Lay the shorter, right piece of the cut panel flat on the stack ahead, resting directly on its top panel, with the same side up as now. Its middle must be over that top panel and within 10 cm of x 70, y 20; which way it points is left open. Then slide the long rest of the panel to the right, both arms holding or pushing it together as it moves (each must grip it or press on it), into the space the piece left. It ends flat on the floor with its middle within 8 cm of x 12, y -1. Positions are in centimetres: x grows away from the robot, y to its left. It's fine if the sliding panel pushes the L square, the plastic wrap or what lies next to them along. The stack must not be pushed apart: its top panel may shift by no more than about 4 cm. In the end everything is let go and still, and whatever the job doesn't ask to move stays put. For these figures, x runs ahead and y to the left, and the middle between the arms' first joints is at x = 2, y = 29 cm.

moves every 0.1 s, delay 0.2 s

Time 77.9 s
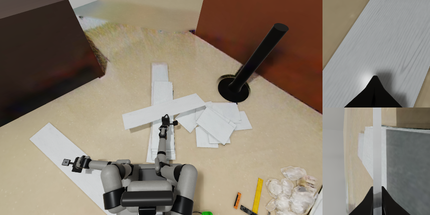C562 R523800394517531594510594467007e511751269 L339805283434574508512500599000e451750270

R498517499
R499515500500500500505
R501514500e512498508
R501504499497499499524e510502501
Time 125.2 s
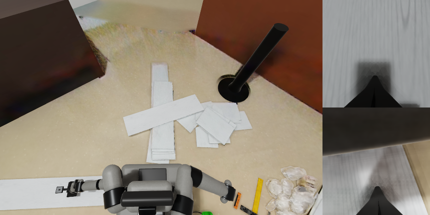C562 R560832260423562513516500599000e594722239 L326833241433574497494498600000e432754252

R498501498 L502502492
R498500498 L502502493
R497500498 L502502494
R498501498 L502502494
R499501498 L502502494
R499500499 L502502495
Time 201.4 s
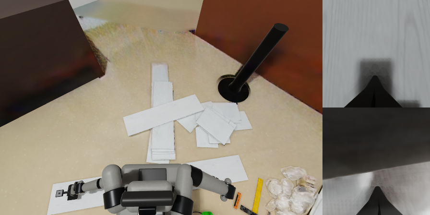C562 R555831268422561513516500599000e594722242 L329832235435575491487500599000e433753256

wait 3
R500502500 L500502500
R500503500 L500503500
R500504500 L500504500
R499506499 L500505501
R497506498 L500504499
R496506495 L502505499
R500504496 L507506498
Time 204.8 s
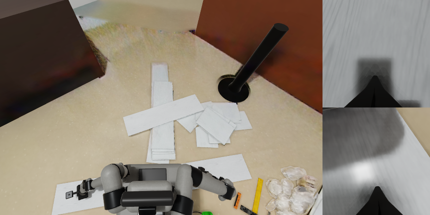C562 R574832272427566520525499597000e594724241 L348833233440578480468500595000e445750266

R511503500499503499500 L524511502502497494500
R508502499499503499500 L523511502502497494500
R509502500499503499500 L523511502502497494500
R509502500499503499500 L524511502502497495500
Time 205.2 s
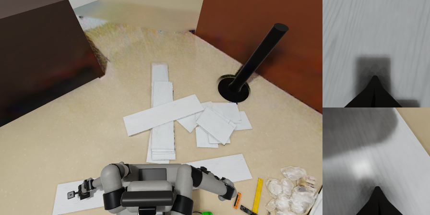C562 R579832273429567521527499596000e593724241 L351833233442579479465499594000e447749267

R511503499499503499500 L524511501502497495500
R510502500499503499500 L524511501501497494500
R508503500499503499500 L524511501501496494500
R507503500499503499500 L524511501502496495500
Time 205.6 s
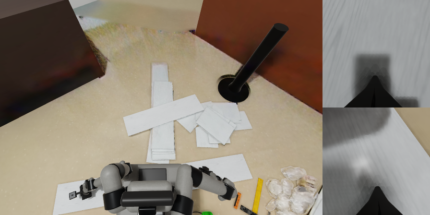C562 R583832273431568523530499595000e593725241 L355833233444580478462499592000e449748269

R509503500499503499500 L524511501502497495500
R509502500 L524510502502497494500
R508502500499503499500 L525510501502497494500
R507502500499503499500 L524510502502497495500
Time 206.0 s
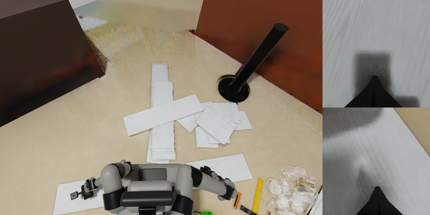C562 R587832274432570524532499595000e593725241 L358833233447581476458499591000e450747270

R508503500499503499500 L524510502502497495500
R510503500499504499500 L523510502502496495500
R510502501499504499500 L524510502502496495500
R507503500499504499500 L524510502502497495500
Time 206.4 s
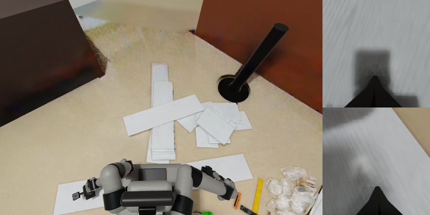C562 R589832275433570525534499594000e593725241 L362833233449583475456500590000e452746271

R508503500499505499500 L524510502502497494500
R510503500499505498500 L523510502502497494500
R511503499498505498500 L524510502503497495500
R511503500498505498500 L525510502503497495500
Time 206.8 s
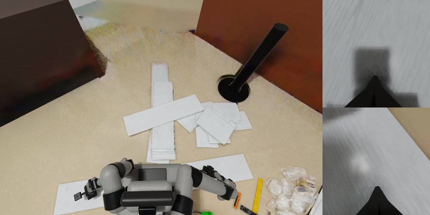C562 R593832276436571528539499592000e593726241 L366833232452584474452500588000e453745273

R512503499498505498500 L524510502502497495500
R513503498498505498500 L524509502502497495500e510500500
R514503498498505497500 L525509502502497494500e510501499
R513503498498505497500 L523509502502497495500
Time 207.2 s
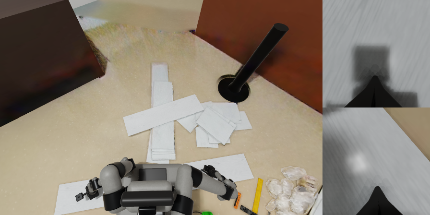C562 R596832277438572530543499590000e593725241 L370833232455585474448499586000e455744274

R513503498498505498500 L522509500502497495500
R513502499498506498500 L522509501502497495500
R512503498498505498500 L524509501502497495500
R511503499498504498500 L524509501502497495500
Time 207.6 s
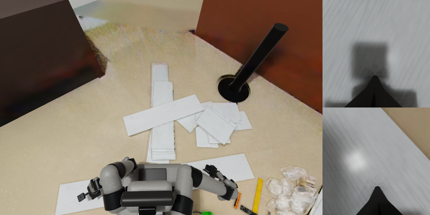C562 R600832277442574532548499588000e593725241 L373833233457586473445499584000e457744274

R511503500498505498500 L524509501502497495500
R512503500498506498500 L524509501502497495500
R512503499498505498500 L525509502502497495500
R513503499498505498500 L525508502502497495500
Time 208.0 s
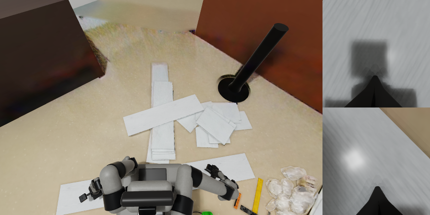C562 R603832278444576534552500586000e594725241 L377833232459587473442498582000e458743275

R514503499498505498500 L525508501502497495500
R512503499498505498500 L524508501502498495500
R510503499498505498500 L524509502502498495500
R509502499498505498500 L524508502502497495500
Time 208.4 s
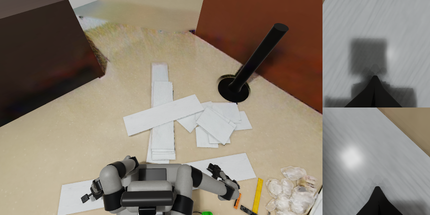C562 R608832279448578536556499583000e594725241 L381833232462588473440498580000e460742276

R510503499498505498500 L524508502502497495500
R510503499498505498500 L524508502502499495500e512500498
R509503499498505499500 L522508502501500496500e513501497
R509503499498504499500 L519508500500500497500
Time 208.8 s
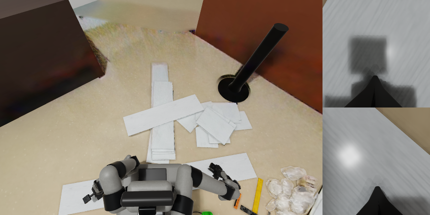C562 R611832279451579537560499580000e594724241 L385833232464589473437498578000e461741277

R508504498498504499500 L519508499500500497500
R509503498498504498500 L519508500501500496500
R506503499499504499500 L519508500501500496500
R505503499499503499500 L517508500501500497500
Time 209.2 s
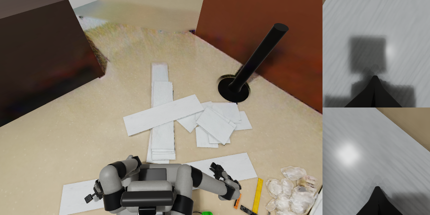C562 R614832279454580537562500578000e594724241 L387833233464589473437498578000e464740277

R503503498 L515508500501500497500
R502503498 L514508499501500497500
R502503498 L514508499501500497500
R502503498 L514507499501500497500
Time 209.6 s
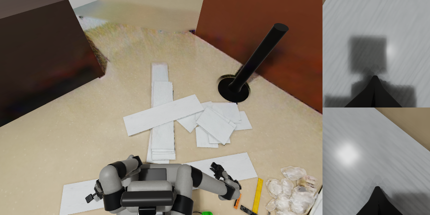C562 R615832280454581538563500577000e594724242 L388833233464589473437499578000e465740277

R502503499 L514507499501500497500
R502503499 L513507499501500497500
R501503499 L512507499501500497500
R501503498 L511507499501500497500
R500503498 L511507499500500497500
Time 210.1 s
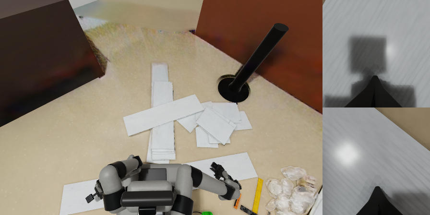C562 R615832280455581538564499577000e594723242 L389833233464589473437498578000e466740277

R500503498 L511507499500500497500
R500503498 L511507499501500497500
R501503498 L510507500501500497500
R500503498 L511507499501500497500
R500503498 L511507499501500497500
R500503498 L511507499500500497500
R501503498 L511507499500500497500
R501503499 L511507500501500497500
R500503498 L510507500501500497500
R500503498 L511507499501500497500
R500491498500500501500 L510494500500502498500
R501478498500498501500 L510480499500503499500
R492470497501494503500 L493472499499506502500
R486467500503491503500 L469468501499509506500
R474480499504491504500 L455478502500510507500
R469493495503491504500 L453489497499508506500
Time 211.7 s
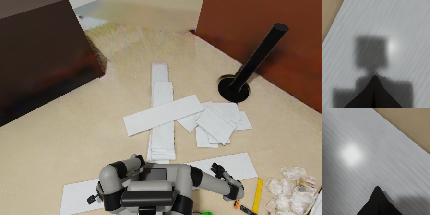C562 R613825278451580536561502579000e597717242 L393828231466590474441501581000e469739277

R465500493502491504500 L453495489498507505500
R475500496502494503500 L467495494499505504500
R477498498502495503500 L466493495499505505500
R474498496502494503500 L461495496498506505500
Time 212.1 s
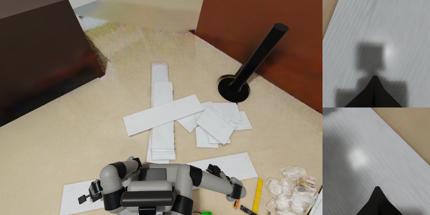C562 R601823275443576532551502586000e598712242 L379824230459588477450499587000e464743274

R464498494502491505500 L452495495498508506500
R476499496502494504500 L464492494499505505500
R477498497502495504500 L466492494499505505500
R471499496502494504500 L461495496499507505500
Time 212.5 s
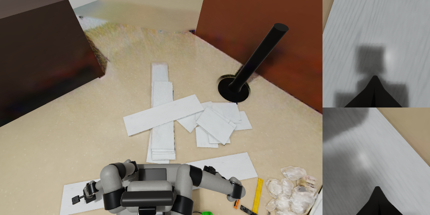C562 R592823273439574529545502590000e598711242 L369825229455587479456499590000e458747270

R462499494502492505500 L453494496498508505500
R477499497502495503500 L464490494498505505500
R477499497502495503500 L465491495499506505500
R470500495502493504500 L461494497499507505500
